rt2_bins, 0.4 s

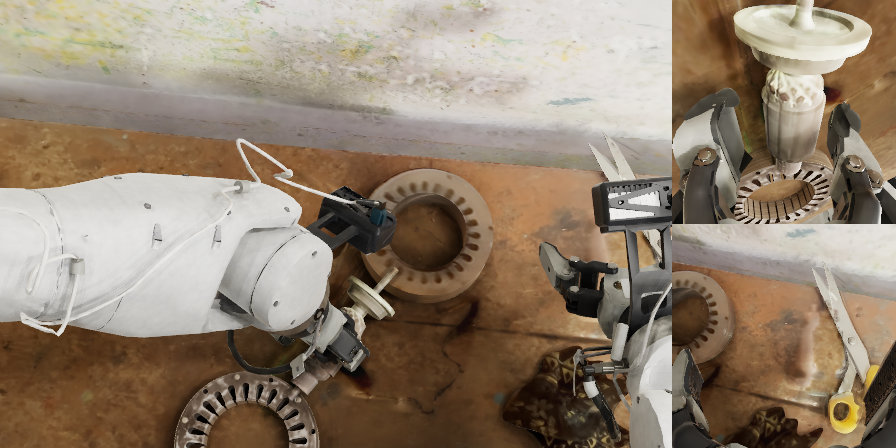R 450 -248 158, 79 12 -61, 16 -99 2, 120. L 366 -1 32, -6 -24 -97, -53 -82 23, 57. Camera 177 -20 1003, 30 2 -95, 7 -100 0

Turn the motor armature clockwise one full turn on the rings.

0 128 128 128 128 128 128 0 128 127 128 173 95 130 133
